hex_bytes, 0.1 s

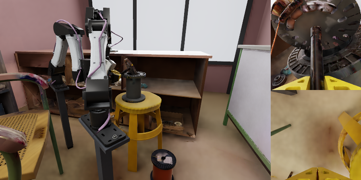R -213 205 844, -22 97 5, 88 18 43, 0. L -98 181 794, 82 1 57, 53 37 -77, 14. Camera 346, 0 33 94, 100 0 0

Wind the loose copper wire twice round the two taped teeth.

800800800800800800FFF800800800800800800FFF
